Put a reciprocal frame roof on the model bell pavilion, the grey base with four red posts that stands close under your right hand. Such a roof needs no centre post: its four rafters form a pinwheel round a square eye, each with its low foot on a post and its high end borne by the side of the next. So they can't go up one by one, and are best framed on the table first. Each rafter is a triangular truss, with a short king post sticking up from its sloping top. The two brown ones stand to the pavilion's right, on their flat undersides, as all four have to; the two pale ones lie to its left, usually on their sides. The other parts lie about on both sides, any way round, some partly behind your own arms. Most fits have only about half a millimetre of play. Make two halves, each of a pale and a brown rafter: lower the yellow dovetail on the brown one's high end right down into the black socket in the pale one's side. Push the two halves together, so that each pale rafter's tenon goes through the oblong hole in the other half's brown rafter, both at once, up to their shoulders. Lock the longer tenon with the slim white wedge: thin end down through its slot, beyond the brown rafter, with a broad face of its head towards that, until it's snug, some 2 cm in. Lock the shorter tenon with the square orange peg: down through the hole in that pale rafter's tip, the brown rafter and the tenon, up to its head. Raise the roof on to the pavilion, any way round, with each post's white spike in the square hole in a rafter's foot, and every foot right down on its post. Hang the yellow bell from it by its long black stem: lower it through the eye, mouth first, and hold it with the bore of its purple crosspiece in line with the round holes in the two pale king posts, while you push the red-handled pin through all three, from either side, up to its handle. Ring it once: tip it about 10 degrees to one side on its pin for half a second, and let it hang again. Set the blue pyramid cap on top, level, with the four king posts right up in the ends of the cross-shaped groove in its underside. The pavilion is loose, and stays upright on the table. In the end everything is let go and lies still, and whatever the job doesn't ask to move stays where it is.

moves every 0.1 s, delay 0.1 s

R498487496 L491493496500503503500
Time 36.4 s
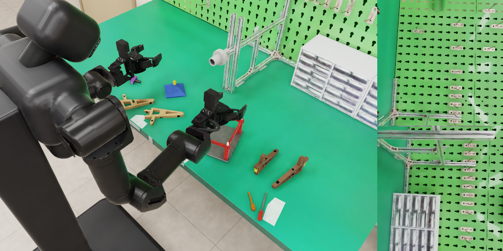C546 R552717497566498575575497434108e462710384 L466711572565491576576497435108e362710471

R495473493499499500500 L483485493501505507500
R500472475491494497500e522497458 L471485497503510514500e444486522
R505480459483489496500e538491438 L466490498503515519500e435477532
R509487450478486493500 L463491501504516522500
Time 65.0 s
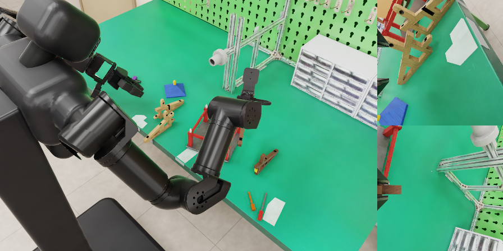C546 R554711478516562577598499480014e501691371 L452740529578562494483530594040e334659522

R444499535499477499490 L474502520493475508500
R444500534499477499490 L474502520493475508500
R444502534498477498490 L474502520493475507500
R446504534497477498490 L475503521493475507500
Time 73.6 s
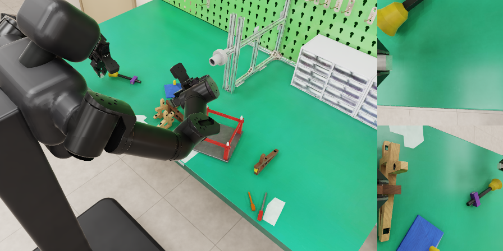C546 R486746520449570550570500571014e500681410 L395754578483597520423500436019e340666522

R500503499
R500503499
R500503499
R500503499
R500503499
R500502499
R500500500
R500500500500500500517
R500501500500500500517
R500501500500500500514
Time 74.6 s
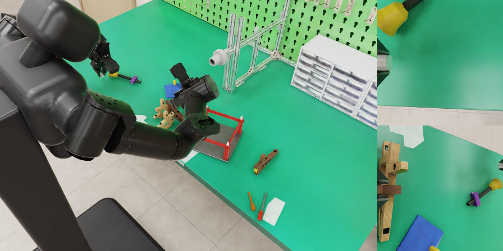C546 R486746520449570550570500571026e500681410 L395754578483597520423500436019e340666522

hold
hold
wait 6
R503491497
R506483493
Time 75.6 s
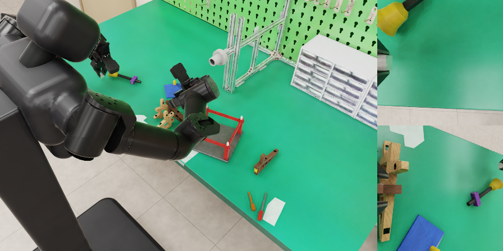C546 R486746520449571549570501571029e501681409 L395754578483597520423500436020e340666522

R514474488500500499500
R520469485500500497500
R526478481498499494500
R529489479496498492500
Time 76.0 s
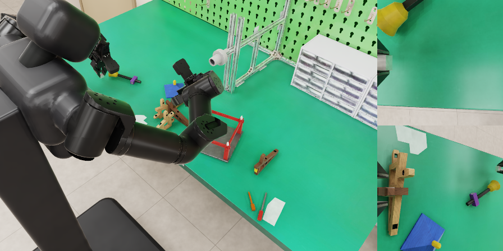C546 R492736513451573548570499572029e506678403 L395754578483597520423500436020e340666522

R531496477495497490500
R521496484497498493500
R521496484496499494500
R525497479494498492500
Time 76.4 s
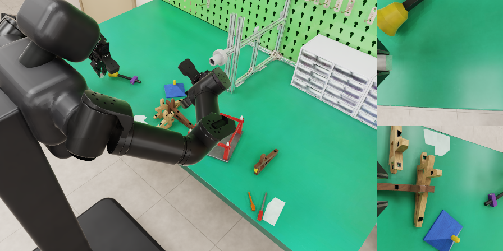C546 R501736505458581541567497574029e511673399 L395754578483597520423500436020e340666522

R531495477494499491500
R523495483496499493500
R522496483496499493500
R525496479495499492500
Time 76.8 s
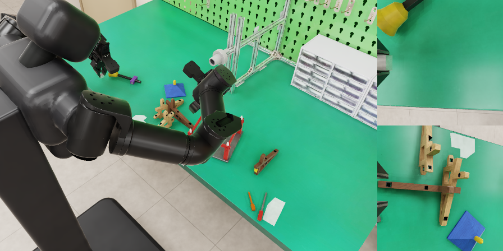C546 R511735497467588534565496576029e515669395 L395754578483597520423500436020e340666522

R530495476494499492500
R522496482496499494500
R522496483496500494500
R526496479494500493500
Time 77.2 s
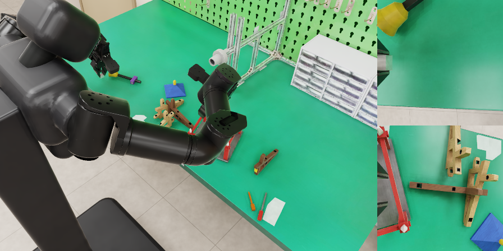C546 R521734489475593527564495577029e517665392 L395754578483597520423500436020e340666522

R531495476494500491500
R522495483496500494500
R521496483495500495500
R526496479494500493500
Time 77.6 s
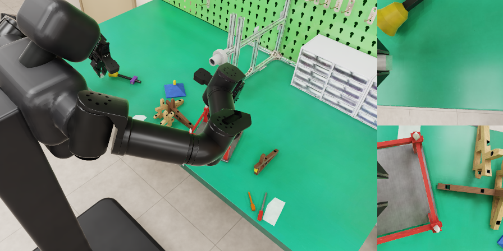C546 R529733481483597520563495577029e519661389 L395754578483597520423500436020e340666522

R530496476493501492500
R522496482495501494500
R521496483496501494500
R526496478494501494500
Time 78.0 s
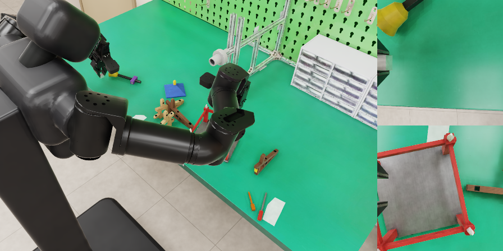C546 R540732472494599511563495578029e521658386 L395754578483597520423500436020e340666522

R529495475493501493500
R523495483495501494500
R522496483495502495500e501499494
R526496478494502494500e501499494
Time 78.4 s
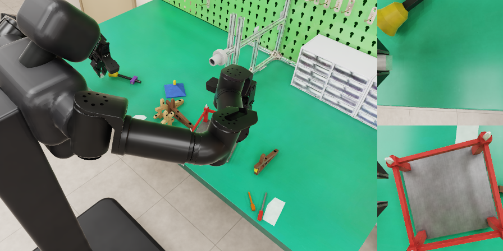C546 R550731464503600502563497577029e522655384 L395754578483597520423500436020e340666522

R528497475494502494500
R521498482495502496500
R521496482495502496500
R523496481495502495500
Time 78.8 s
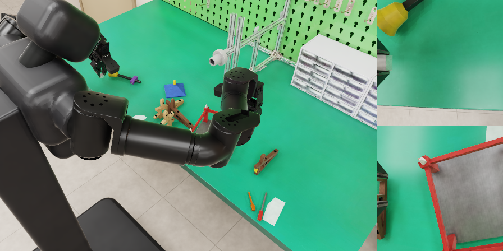C546 R559730456510599494565499576029e522654382 L395754578483597520423500436020e340666522

R523496481495503495500
R518497484496502496500
R512497490498501497500
R510497491498501498500
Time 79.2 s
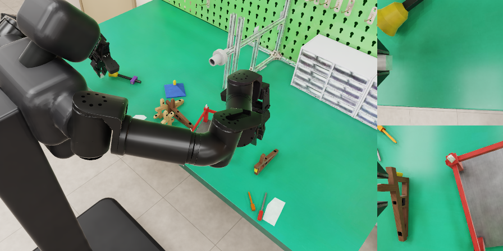C546 R566730450515598488567499575029e522653382 L395754578483597520423500436020e340666522

R510497492498501498500
R509498493498501498500
R507498494
R507498494499501499500
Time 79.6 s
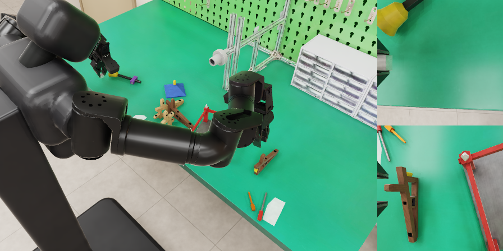C546 R569729447517597486567499574029e523653381 L395754578483597520423500436020e340666522

R507498494498502499500
R507498494
R506498496499501499500
R504498498
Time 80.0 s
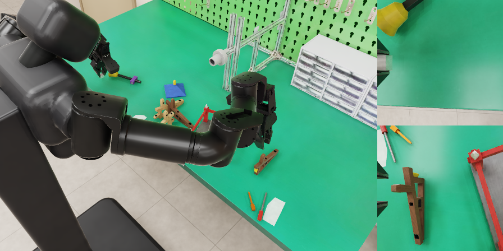C546 R572729445518597483568500573029e523652381 L395754578483597520423500436020e340666522

R501499499
hold
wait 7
R501512498
R502524497500499499500
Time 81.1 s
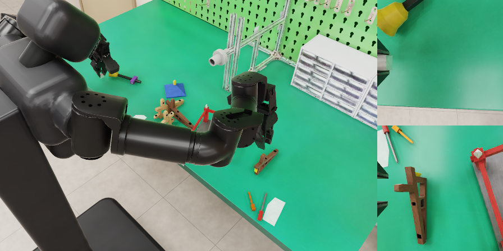C546 R573730445519597483569499573029e522653382 L395754578483597520423500436020e340666522

R500531495
R500531495
R500526496
R500522496
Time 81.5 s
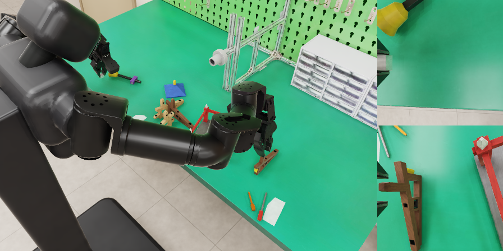C546 R573741443520597483568499573029e521657383 L395754578483597520423500436020e340666522

R500517497
R500514498
R500508499
R499504499
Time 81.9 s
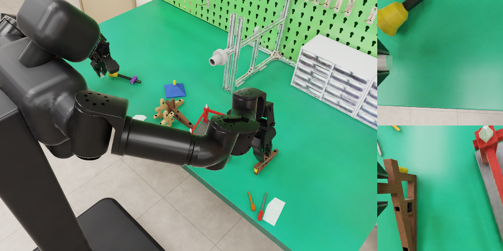C546 R574745443520597483568499573029e521659384 L395754578483597520423500436020e340666522

R499502500500499501470
R499502500500499501470
R500501499500500500482
R500501499500501500487
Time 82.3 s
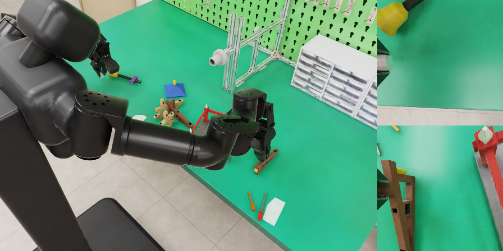C546 R574746443519597483568499574014e521659384 L395754578483597520423500436020e340666522

R500501500500500500487
R500501500500500500487
R500497500
R500492500
R500487500
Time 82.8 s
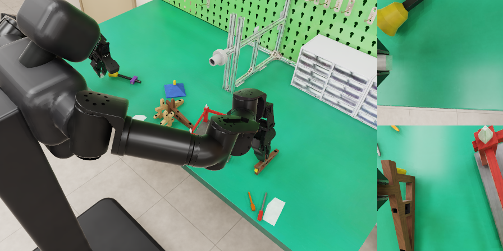C546 R573745442519597483568500574014e521659384 L395754578483597520423500436020e340666522

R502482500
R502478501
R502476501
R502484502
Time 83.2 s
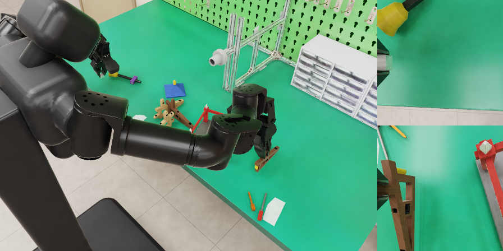C546 R573739442519597482568500574014e522657382 L395754578483597520423500436020e340666522

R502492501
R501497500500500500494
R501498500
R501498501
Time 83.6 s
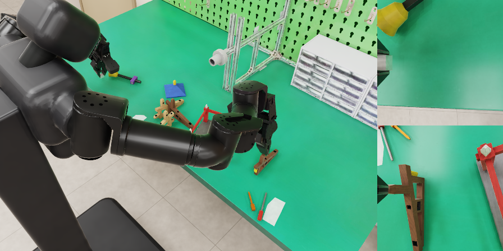C546 R573737442519597483568500574000e522655381 L395754578483597520423500436020e340666522

R500500500
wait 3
R498500502500500499534
R496500504500500499534
R494501504500499499526
R496501502500499500508
R498501500
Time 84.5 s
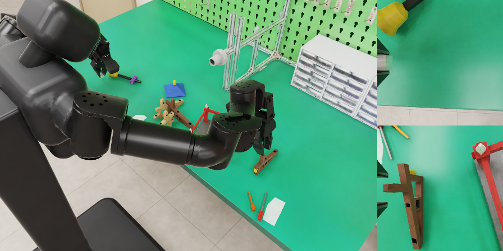C546 R572736444521596483567498574033e522655381 L395754578483597520423500436020e340666522

hold
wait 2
R501510498
R502519497500501502500
R501522497
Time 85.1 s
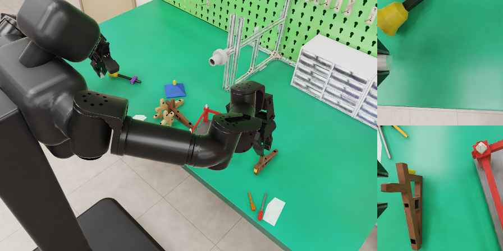C546 R573740443519597483568499574033e522656382 L395754578483597520423500436020e340666522

R501519498
R500514500
R500512500
R500506501
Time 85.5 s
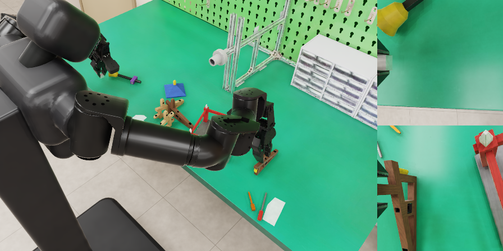C546 R574746442519597483568500573033e521659384 L395754578483597520423500436020e340666522

R499502500
R499500501500499500467
R499500501500499500467
R499500501500500500479
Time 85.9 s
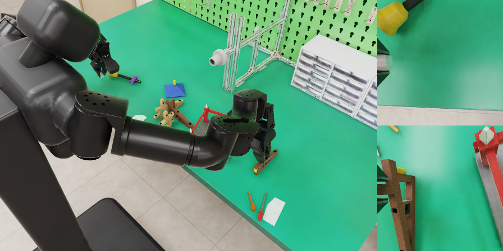C546 R573746442519597483568500574018e521659384 L395754578483597520423500436020e340666522

R500500501500500500487
R500500501500500500487
R499500501500500500487
R499496500
R500492500
R502486500
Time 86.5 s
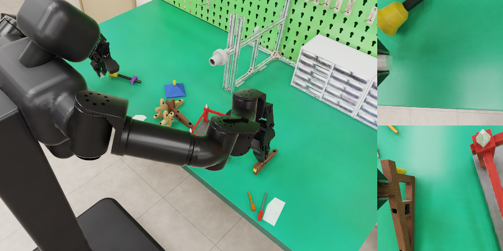C546 R573745442518597483568500574014e521659383 L395754578483597520423500436020e340666522

R502483500
R502479501
R502477501
R502484501
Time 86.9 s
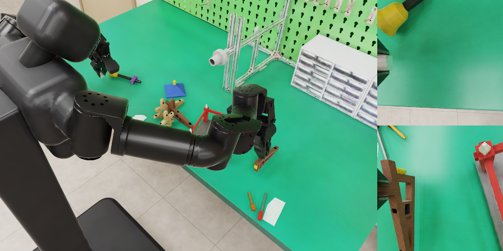C546 R573738442518597482568501574014e522656382 L395754578483597520423500436020e340666522

R502493501
R501498500
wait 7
R497486501500499500490
R494472503500497500490
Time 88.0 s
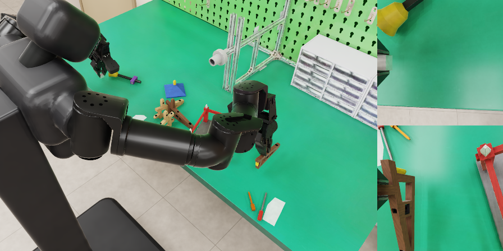C546 R572735442518597482568501574014e522654380 L395754578483597520423500436020e340666522

R482462512501492500490
R471459519501487501490
R459465525501482501490
R453472528501480501490
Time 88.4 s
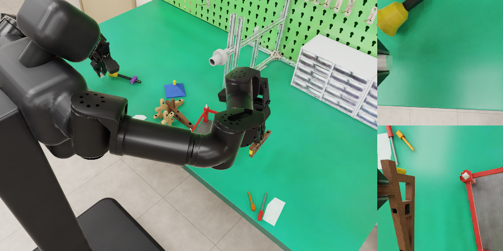C546 R561720449520597486554501584014e523649378 L395754578483597520423500436020e340666522

R448481529500479502490
R447485530500478501490
R445490531500477501490
R444494531500477502490
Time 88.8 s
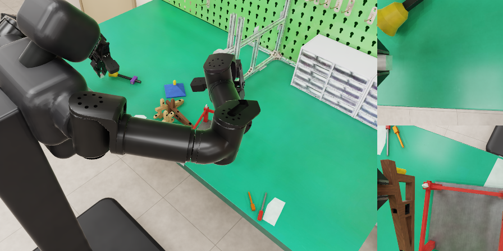C546 R540713461521597493526502597014e524646381 L395754578483597520423500436020e340666522

R444496531500477501490
R443497531500477501490e498492527
R442499530500477501490e496491530
R444498530500477499490
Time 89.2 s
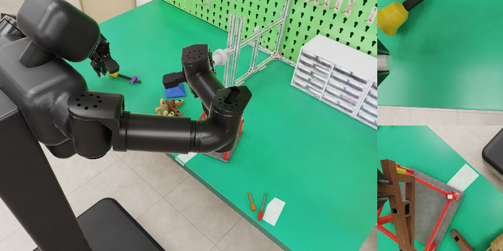C546 R518712474521598500494502600014e523645390 L395754578483597520423500436020e340666522

R443500531500477499490
R443502531500477500490
R443505530500478500490
R444507530501478499490
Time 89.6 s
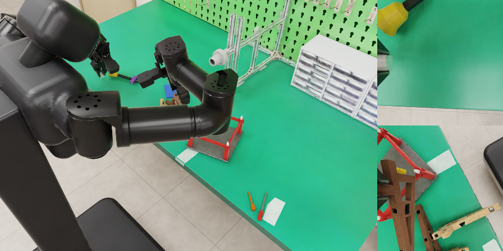C546 R495712486521598507463501593014e518644404 L395754578483597520423500436020e340666522

R444513530501478499490
R446518528500479499490e477502540
R452530524500481499490e476508535
R459537521500484499490
